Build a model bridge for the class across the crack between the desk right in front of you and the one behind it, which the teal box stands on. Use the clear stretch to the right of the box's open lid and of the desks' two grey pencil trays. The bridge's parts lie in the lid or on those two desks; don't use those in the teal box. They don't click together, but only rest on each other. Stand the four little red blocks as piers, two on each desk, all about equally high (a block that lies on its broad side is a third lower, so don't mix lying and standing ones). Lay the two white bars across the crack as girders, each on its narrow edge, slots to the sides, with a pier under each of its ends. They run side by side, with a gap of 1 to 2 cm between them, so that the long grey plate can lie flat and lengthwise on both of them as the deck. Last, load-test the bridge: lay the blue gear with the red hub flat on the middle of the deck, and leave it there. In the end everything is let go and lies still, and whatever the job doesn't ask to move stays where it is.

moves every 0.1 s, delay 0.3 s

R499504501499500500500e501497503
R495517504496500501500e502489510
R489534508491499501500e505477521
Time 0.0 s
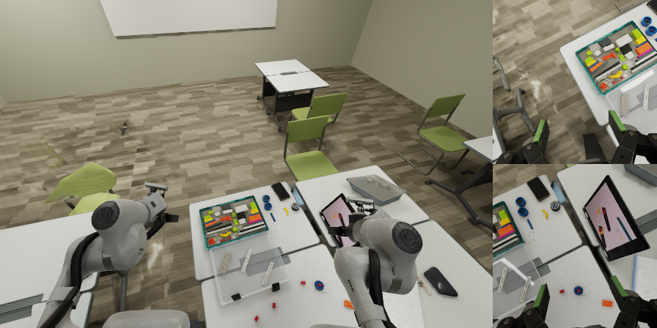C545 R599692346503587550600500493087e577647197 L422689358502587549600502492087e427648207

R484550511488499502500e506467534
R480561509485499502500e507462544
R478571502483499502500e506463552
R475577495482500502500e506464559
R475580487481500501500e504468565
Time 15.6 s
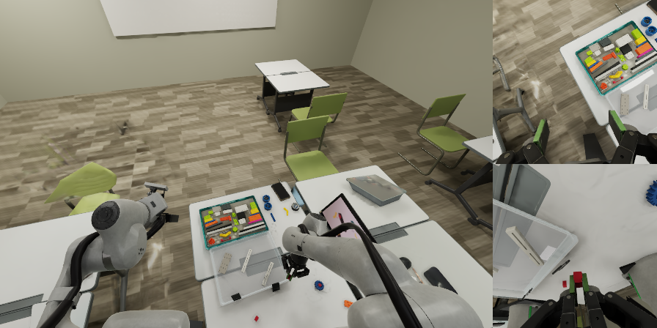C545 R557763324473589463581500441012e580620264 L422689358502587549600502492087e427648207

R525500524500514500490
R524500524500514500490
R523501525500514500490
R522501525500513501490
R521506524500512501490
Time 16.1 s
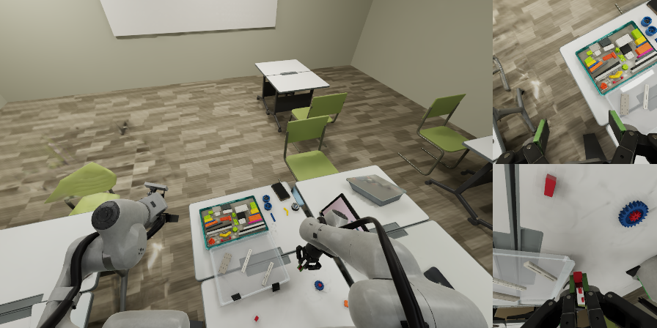C545 R570763334465589471563500423012e583621268 L422689358502587549600502492087e427648207

R520510524499512500490
R518517521499511500490
R514517518500509500490
R511513512501506500490
R508510510500504500490
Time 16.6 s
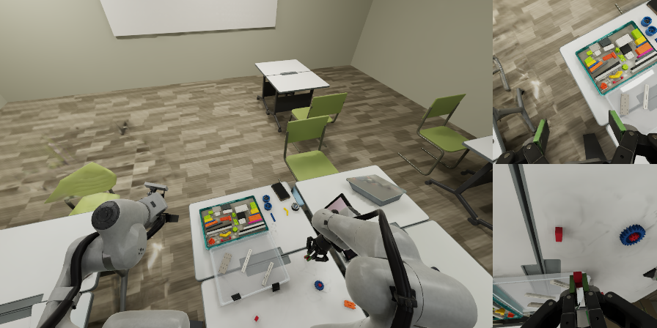C545 R582767347458589480541499409012e586623279 L422689358502587549600502492087e427648207

R507509509500504500490
R508510509500504500490
R506508507500504501490
R504505505
R503504504500502500490
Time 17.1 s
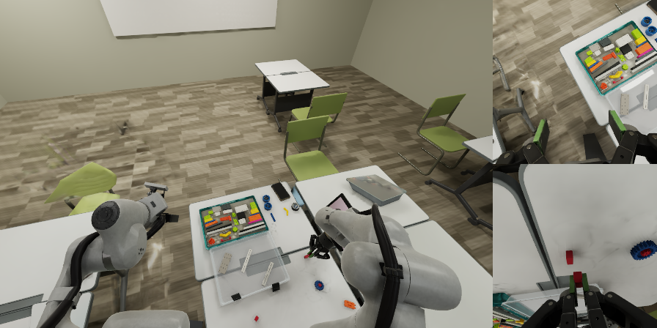C545 R587773352457589484533499406012e587626287 L422689358502587549600502492087e427648207

R503504504
R503504505500502500490
R503505505500502500490
R503505504500502500490
R501502502
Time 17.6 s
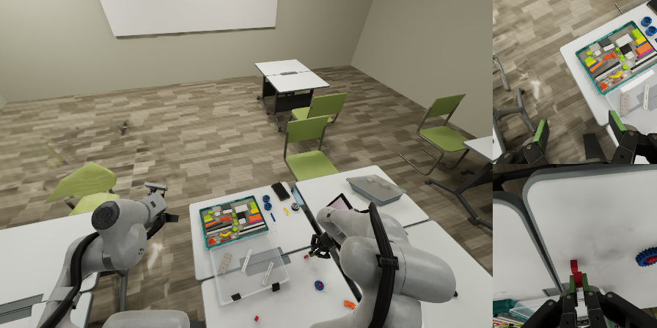C545 R589775354456589486529499404012e588627291 L422689358502587549600502492087e427648207

hold
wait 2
R501503500
R501506500
R501508500
R500508501
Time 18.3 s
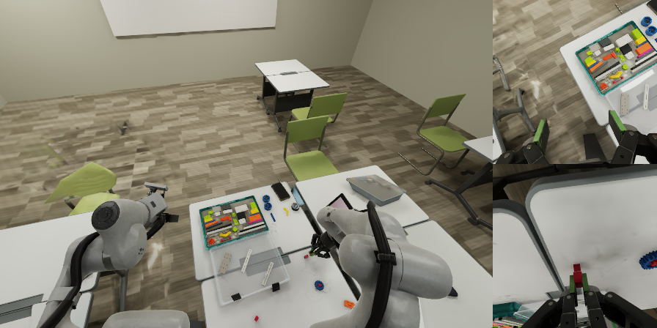C545 R590777355456589487527499404012e589629293 L422689358502587549600502492087e427648207

R499507501
R499506501
R499507500
R500507501
R500507500
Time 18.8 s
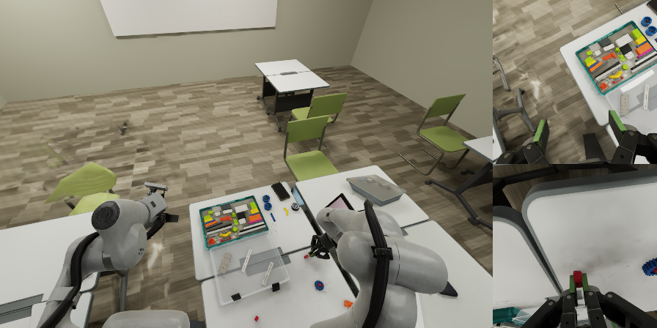C545 R590780355456589487527499404012e589630295 L422689358502587549600502492087e427648207

R500505501
R500504501
R500504501
R500503500
hold
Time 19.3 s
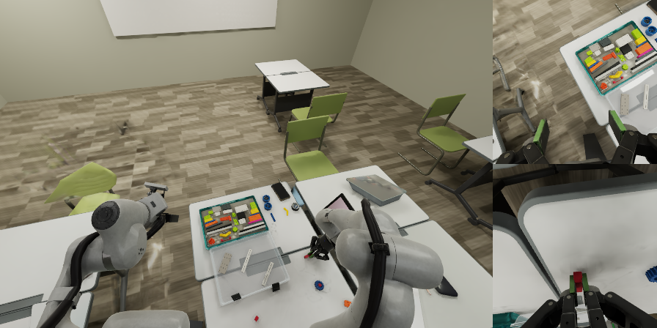C545 R590783355456589487527499404012e589631298 L422689358502587549600502492087e427648207

hold
hold
hold
R499500500501500500514
R499500500501500500513
R500496499500500500513
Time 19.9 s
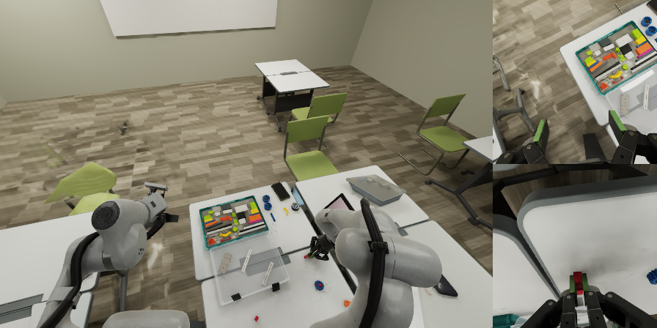C545 R590784355456589487527499404012e589631298 L422689358502587549600502492087e427648207

R500492500500500500506
R500476500
R500463499
R500466498499500500513
R500479497499500500513
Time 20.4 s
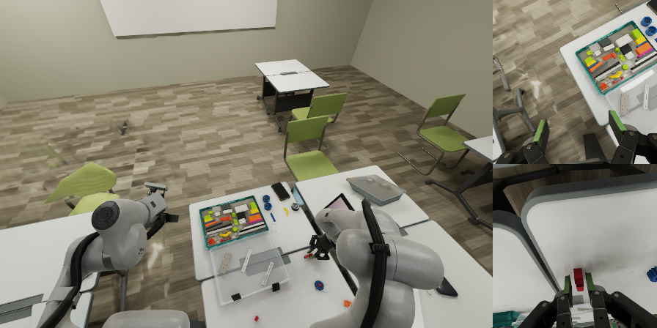C545 R590780356456589488527500404025e589630295 L422689358502587549600502492087e427648207

R501497497499500500510
hold
hold
hold
hold
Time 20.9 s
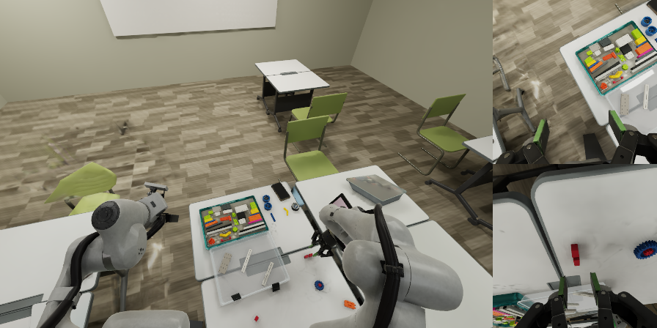C545 R590770355456589488527500404038e588626287 L422689358502587549600502492087e427648207

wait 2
R493497494500495500500
R486495487501491500500
R479492481502489499500
R477492477502487499500
R476492476502486499500
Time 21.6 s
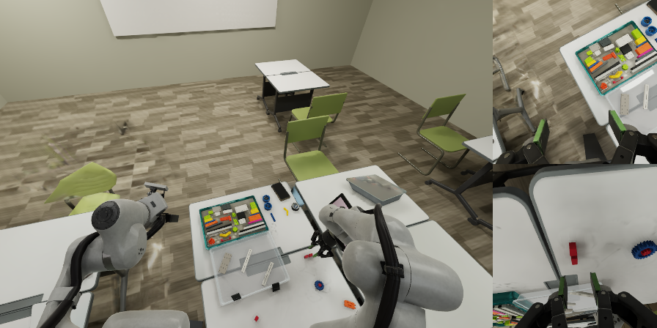C545 R587769353456589485534500406038e587625284 L422689358502587549600502492087e427648207

R476492477502486499500
R477492477502486499500
R476492477502486499500
R474494480502485499500
R472497482502485499500
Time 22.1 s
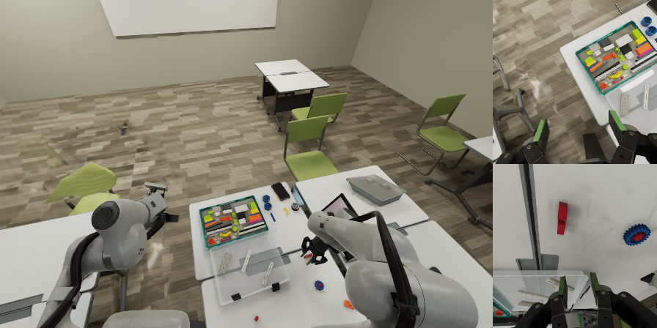C545 R575765341462590477557503418038e584622273 L422689358502587549600502492087e427648207

R470500483502484499500
R470501484503484499500
R471500485503484499500
R471500485503484499500
R471500484502485499500
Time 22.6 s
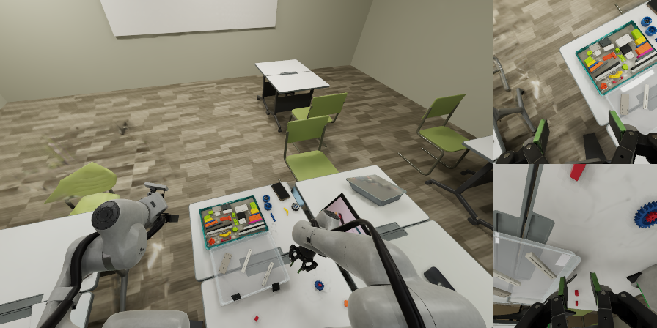C545 R559763331472591471579505439038e580620265 L422689358502587549600502492087e427648207

R470501484502486499500
R470501484502486500500
R470500484502487500500
R470500483502488500500
R470500483502488500500
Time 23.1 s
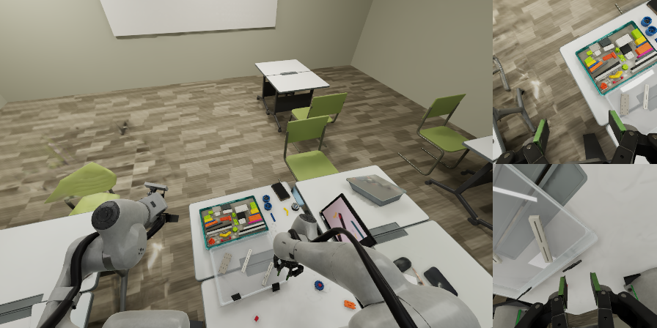C545 R544763322482593467593506464038e578620260 L422689358502587549600502492087e427648207

R470501483502487500500
R471501483502487500500
R473501480502488500500
R475501477502488500500
R478501475502488500500
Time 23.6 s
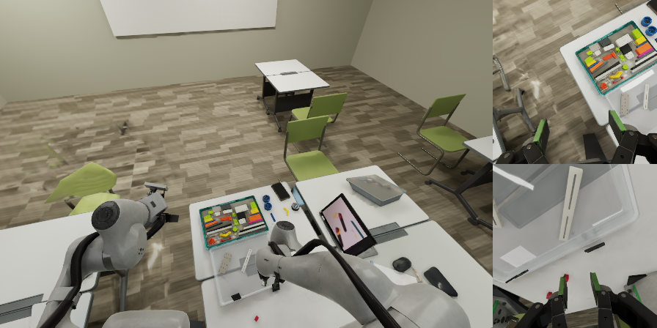C545 R528763313491594467599506489038e576620258 L422689358502587549600502492087e427648207

R479500473502488500500
R479500472502489499500
R479500473502489499500
R479500473502488500500
R479500473502488500500
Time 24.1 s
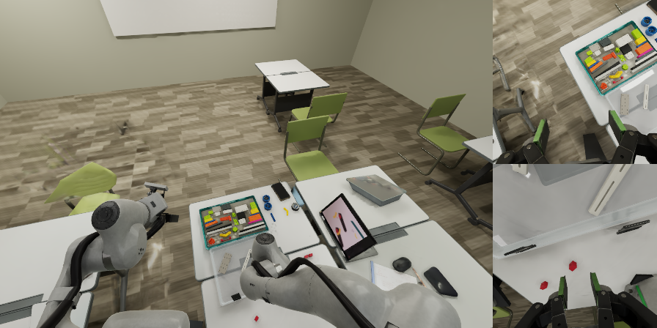C545 R517763300499595469599505512038e574620254 L422689358502587549600502492087e427648207

R480504472502488500500
R480507473502488500500
R482513474501487500500
R483515474501487499500
R484515475502488499500
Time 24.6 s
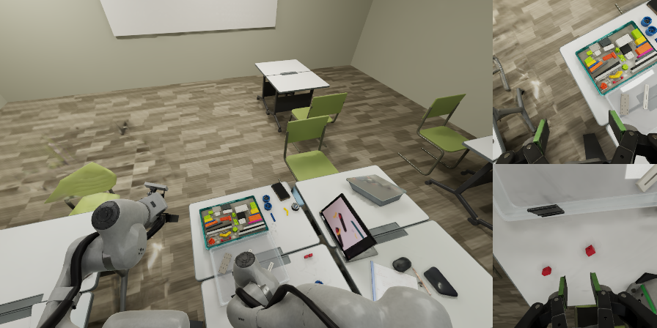C545 R507764287506596473594503533038e573621252 L422689358502587549600502492087e427648207

R485513478502489500500
R489509484501492500500
R492508488501494500500
R492507490501494500500
R492507488501495500500
